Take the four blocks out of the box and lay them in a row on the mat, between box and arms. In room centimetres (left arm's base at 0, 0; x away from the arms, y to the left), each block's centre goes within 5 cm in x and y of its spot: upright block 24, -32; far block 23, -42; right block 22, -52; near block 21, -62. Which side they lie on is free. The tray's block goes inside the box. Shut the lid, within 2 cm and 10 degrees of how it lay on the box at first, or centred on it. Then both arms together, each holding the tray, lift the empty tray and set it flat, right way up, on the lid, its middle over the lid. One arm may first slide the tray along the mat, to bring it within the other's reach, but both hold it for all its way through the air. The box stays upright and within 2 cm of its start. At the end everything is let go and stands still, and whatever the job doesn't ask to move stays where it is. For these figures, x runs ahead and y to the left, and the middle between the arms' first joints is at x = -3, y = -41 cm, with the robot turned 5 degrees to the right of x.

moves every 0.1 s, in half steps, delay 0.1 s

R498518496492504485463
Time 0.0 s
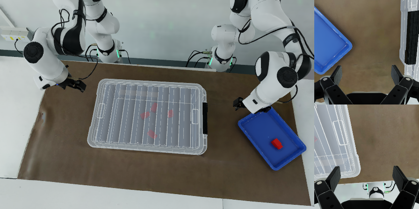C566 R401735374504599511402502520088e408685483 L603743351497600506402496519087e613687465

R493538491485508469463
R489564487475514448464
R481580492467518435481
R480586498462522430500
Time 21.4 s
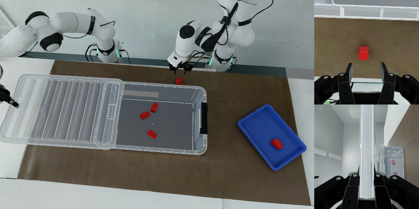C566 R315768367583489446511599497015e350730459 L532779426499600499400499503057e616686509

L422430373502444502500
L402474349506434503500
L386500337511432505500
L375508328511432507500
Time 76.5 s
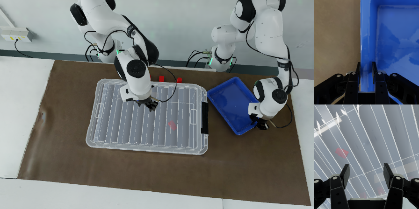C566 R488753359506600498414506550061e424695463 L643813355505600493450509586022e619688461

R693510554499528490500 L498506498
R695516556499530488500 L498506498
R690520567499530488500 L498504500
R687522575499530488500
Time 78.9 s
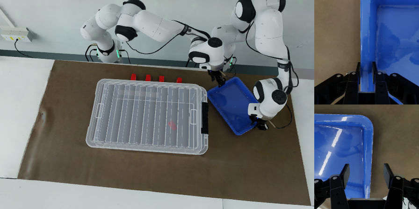C566 R592802419525596486452525584061e465718466 L643813355505600493450508586022e619689460

R509502507500506500500
R507506509500506500500
R507506507
R505506506
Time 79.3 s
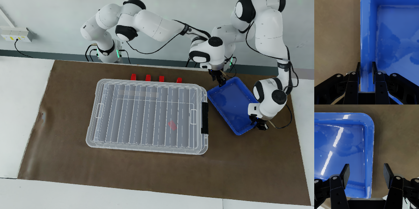C566 R593802420525596485453525585061e465718467 L642814355505600493450508586022e619689460

R502506502
R502504498
R502504498
R502502498
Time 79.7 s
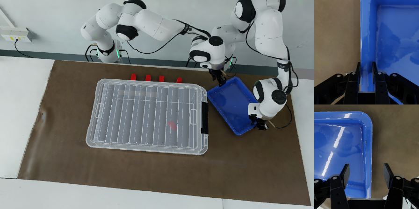C566 R593802420525596484454526585061e466718467 L642814355505600493450508586022e619689460

hold
hold
hold
hold
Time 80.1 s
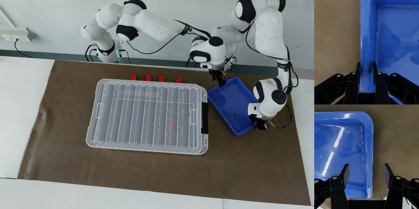C566 R593803420525596484455526585061e466719467 L642814355505600493450508586022e619689460

hold
R504520502
R510538499
R514558499500502500500
R520572496
R519570494
R519562494
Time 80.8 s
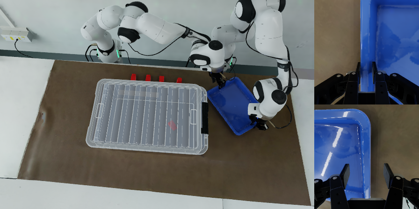C566 R595811420524596486455524586061e468722466 L642814355505600493450508586022e619689460

R515538492
R509516493
R505498493496504500460
R501492494496504500460
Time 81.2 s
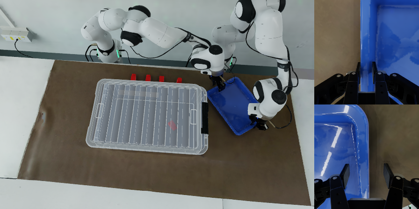C566 R597818420525596486455524586060e471727465 L642814355505600493450508586022e619689460

R500492496496502500460
R498496496496502502460
R498496496498502502474
R496498498498500502481
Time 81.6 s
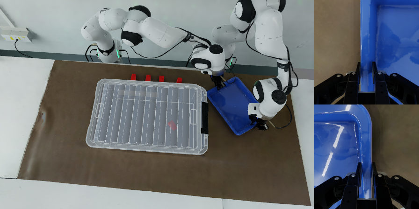C566 R597817419525596485456525586019e471727466 L642814355505600493450508586022e619689460

R496498498500500502482
R496498498500500500482
R496484498500500500483 L502488500
R496468498 L502476500502500502490
R496444498 L502456500504500504490
R496422500 L502440502506500503490
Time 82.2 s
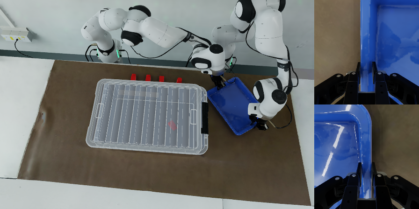C566 R597816419524596484456526586018e471727466 L642813355504600493450508586022e619688461

R496416502 L502436504508500503490
R498418504 L503440506510500503490
R499438506 L503456508508500503490
R499456506 L503472508508500503490
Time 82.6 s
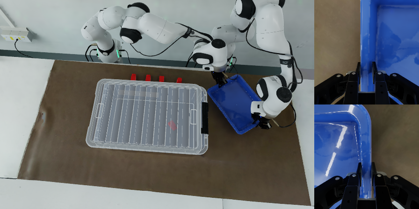C566 R597806418523595482456527586018e470724467 L642804354503600494450507586022e619687464

R501474508506500497490 L505486508508500501490
R501484508506500497490 L505494510508500501490
R501488508506498497490 L505498510506500501490
R501488508506498497490 L505498510506500501490
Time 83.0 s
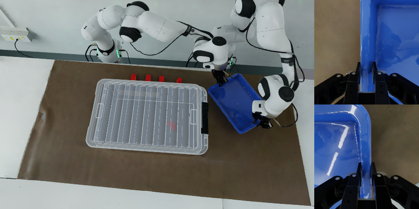C566 R597803418523595481456528585017e469722468 L642802354502600495450506586022e619687465

R501488508506498497490 L505498510506500501490
R501488508506498497490 L505498510506500501490
R501490508506500497490 L503498508506500501490
R500492504 L502498504
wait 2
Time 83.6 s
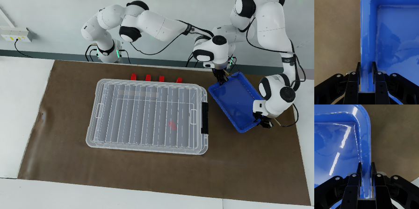C566 R597801419524595483457527586017e469722468 L642801356502600497450504586022e619687465

R498504498
R498506498
R498506498 L500502498
R498506500 L498502498
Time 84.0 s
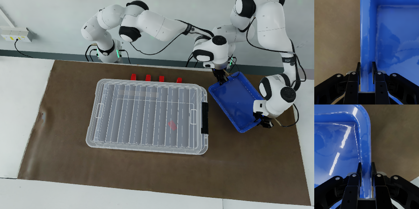C566 R597801419524596483456526586017e469722468 L643801356502600497449503586022e619687465

R498506500
R500506500
R500506500
R500506500
R500506500
R500504500
R500504500
R500504500
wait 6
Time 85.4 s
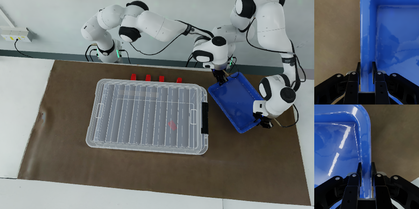C566 R597802419524596484456526586017e469721468 L642802355502600498449503586022e619687465

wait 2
R498472502500496500490 L502472504500498500490
R494444503 L505446508500494500490
R486404503500490500490 L506404515500490500490
R481368506500486502490 L509370525500486500490
R475344509500484502490 L509350533498484498490
R473336511500482504490 L510342539498482498490
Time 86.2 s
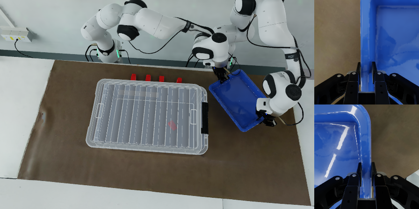C566 R596791418526595484454526585017e466718468 L643790356501600498448502585021e619686468

R467340509500482502490 L506346540498480496490
R462346506502482502490 L502354538500480496490
R424374486502476502490 L473382529499474494490
R388398467502472502490 L446406520499468494490
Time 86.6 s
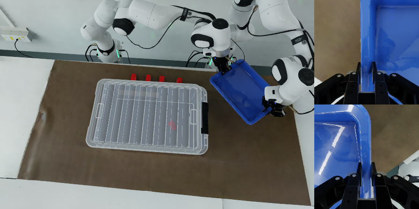C566 R591768419526595486448526581018e460710470 L642767360499600497442502581021e618684478

R350436447500468502490 L410446509501466494490
R323466440498468500490 L386476506501464494490
R310482437496470500490 L370496508503464494490
R309490440494470499490 L364502510504466496490
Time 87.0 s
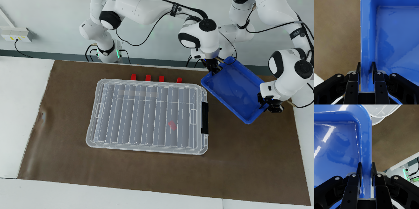C566 R571759410527596493436523573018e447700471 L630757359500600496431503572021e616684481

R313492441494470497490 L365502512504466496490
R319490440494472497490 L367502512504466496490
R323490438494472497490 L366502510504466496490
R326488436494472497490 L366502508504468496490
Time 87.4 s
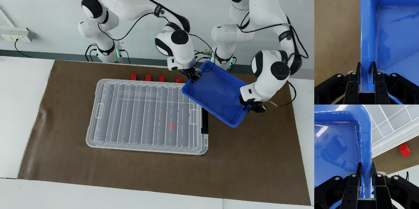C566 R542759399528596498425523562018e432690477 L609758358501600497420503560021e613684480

R330488433494472497490 L364504506504468496490
R330486433494474499490 L364506504506468497490
R334484433496474498490 L362506504506468497490
R338484432496474498490 L362506504506468497490
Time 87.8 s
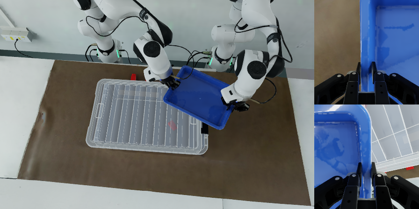C566 R516760388529596501416524549018e424687481 L588757358501600496412503547021e611684478

R340484432496472498490 L360506503506468497490
R342484430496472498490 L360506503506468495490
R346484430498474498490 L359506501506468495490
R350480429498474498490 L361506498503468494490
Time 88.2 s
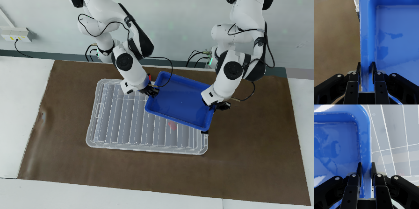C566 R489760377528596505410525536018e419686481 L566757359500600498406501534021e608685473

R356478427498472498490 L363504494503468494490
R359478420500472498490 L364504490501468492490
R364484414500468498490 L366510490501466492490
R366490407500466498490 L366516488501464492490
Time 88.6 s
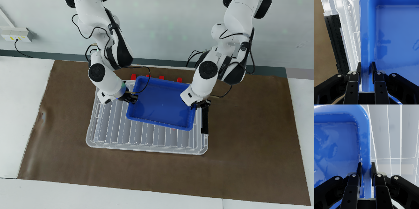C566 R464760367528596508406525524018e415687477 L543757361500600499402500520020e603688465

R395518422500474500490 L394542483501470492490
R425542439500480502490 L419568478501480492490
R464550462498488504490 L460578478501488492490
R490546477499492506490 L486576479499492494490
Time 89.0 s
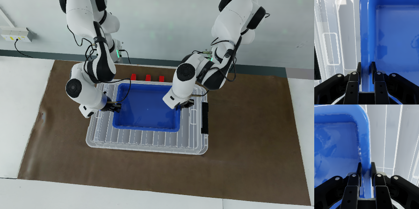C566 R447765358530595513405528513018e412691468 L526761361501600501400501508020e598692456

R502534484495494507490 L498566482497494494490
R505526489495494507490 L503558488495496494490
R508512495492496505490 L503544492493496495490
R508500497494496505490 L503532494493496495490
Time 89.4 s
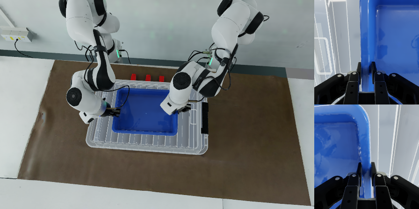C566 R446773356529595514405528513018e412693464 L524769359501600503400501507020e597694452

R508496497494496505490 L503524494493496495490
R508496499494496505490 L503522494493496495490
R508496499494496505538 L503522494493496495534
R508496499494496505538 L503522494493496495534
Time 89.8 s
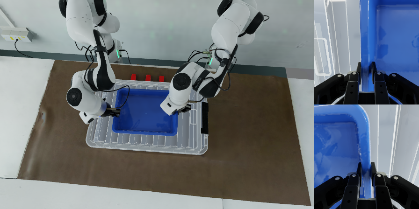C566 R446773355529595514405528513018e412693464 L524770359501600503400501507020e596694452

R508496501495496507538 L504520498495496494534
R503496508499496506527 L504514498496496496525
R487474507500498504514 L505478491498498500513
R474450503 L505446489
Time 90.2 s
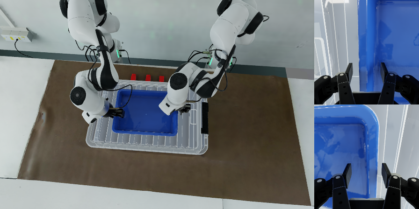C566 R448773354528595511404527510055e413692465 L524773360504600501400504506053e596694453

R464414498 L503406492
R457386492 L506374495
R454372487 L504356502
R454370483 L502350504
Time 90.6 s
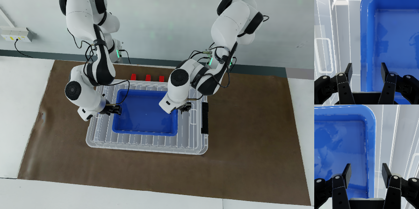C566 R445762355527596510404527509056e412692466 L524763358503600499400503505054e596694453

R460392482 L500374504
R466416479 L500398502
R478454480506502501500 L500440498
R486484479506502501500 L500470496
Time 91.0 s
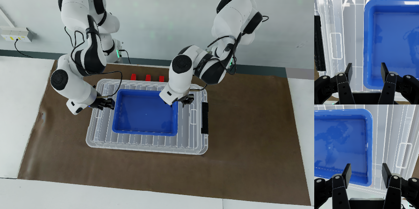C566 R440745354527596509404527508056e411692466 L524745359503600498400503504054e595694453

R490502481506502501500 L499490494
R490506485506502501500 L500496496
R493502489506502501500 L502494496
R493498491506502501500 L502490498
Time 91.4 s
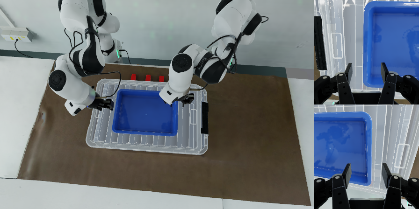C566 R439744353527596510404526508056e411693464 L524744359503600499400503504054e595695452

R493494491 L502488498
R495492490 L500490498
R497492492 L500494498
R498494496
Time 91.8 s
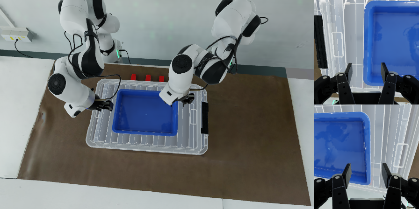C566 R439744352527596512404525510056e411694461 L524743358503600501400503504054e594696450

R500496500
hold
R500500504
R500500504
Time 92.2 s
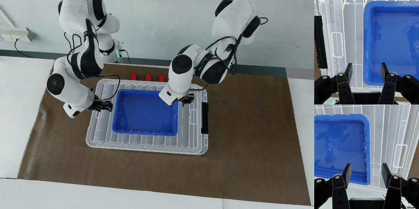C566 R438744351527596512404526510056e411695460 L523743358503600501400503505054e594696450

R500500504
R500500504
R500500504
R500500504
R500500504
R500502504
R500502504
R500502504
R498502504
R498502504
hold
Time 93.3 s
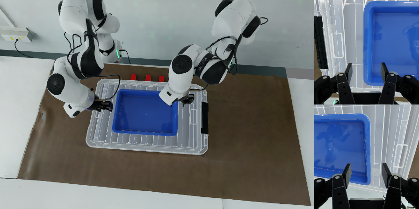C566 R439744351527596512404526510056e411695460 L524743358503600501400503505054e594696450

hold
hold
hold
hold
hold
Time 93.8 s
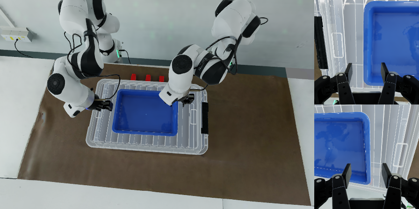C566 R438744352527596513404525510056e411695461 L524743358503600501400503505054e594696450

hold
R502500496
R502500496
hold
hold
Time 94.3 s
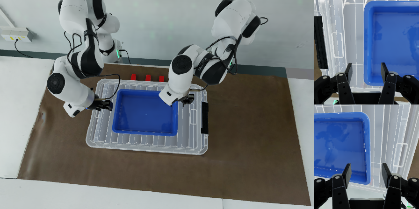C566 R438744352527596512404525510056e411694461 L524743358503600501400503505054e594696450

hold
hold
hold
hold
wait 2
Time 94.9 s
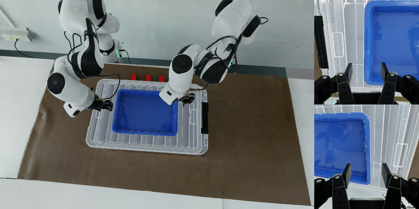C566 R439744352527596512404525510056e411694461 L524743359504600501400503505054e594696450

hold
hold
hold
hold
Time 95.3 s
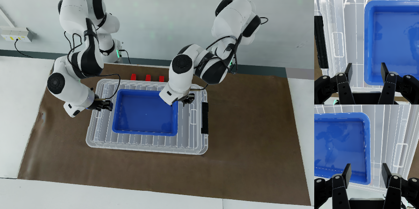C566 R439744352527596512404525510056e411694461 L524743359504600501400504505054e594696450

done
